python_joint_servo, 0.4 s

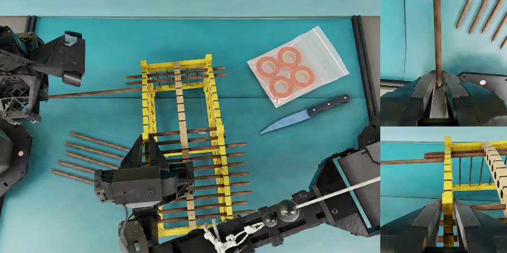R joints 22 50 -39 -69 100 106, -4 85 190, 95 10 -31, 10 -99 -3, 9. L joints 27 -27 44 0 73 22, 90 285 162, 0 1 -100, -100 -10 0, 4. Camera -135 6 694, 29 1 -96, 0 -100 -1
right.servo_j([0.377, 0.868, -0.683, -1.205, 1.739, 1.854])
right.gripper.move(0.009)
left.servo_j([0.471, -0.476, 0.770, 0.006, 1.282, 0.376])
left.gripper.move(0.004)

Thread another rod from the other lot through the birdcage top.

right.servo_j([0.374, 0.889, -0.687, -1.189, 1.738, 1.844])
right.gripper.move(0.000)
left.servo_j([0.464, -0.453, 0.752, 0.004, 1.276, 0.372])
left.gripper.move(0.000)
